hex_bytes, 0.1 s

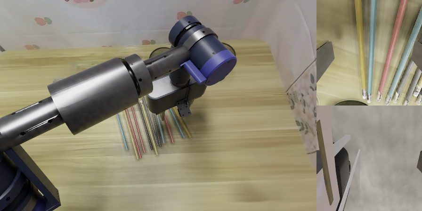R 536 496 92, -1 100 1, 100 1 2, 90. L 36 580 263, -1 100 0, -91 -1 -41, 73. Camera 629, -2 90 44, 100 2 0

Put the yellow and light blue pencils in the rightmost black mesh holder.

80080080080080080002B8107EB80C8087FA814A22
